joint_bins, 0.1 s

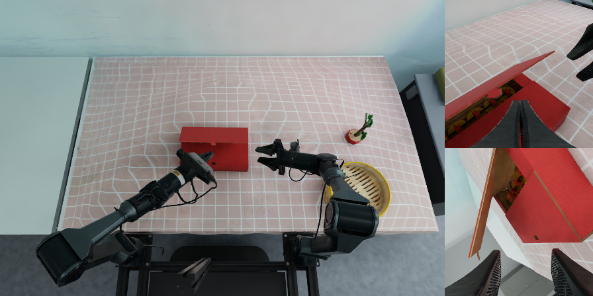R joints -11 95 -41 81 64 -20, 310 -155 129, 30 84 -45, -55 -23 -80, 40. L joints -44 75 -36 4 -13 -4, 285 25 197, 66 -64 -39, -70 -71 0, 0. Camera 6 -21 1016, 35 0 -94, 0 -100 0

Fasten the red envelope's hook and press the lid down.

129 128 128 130 126 129 104 128 129 127 127 128 129 0
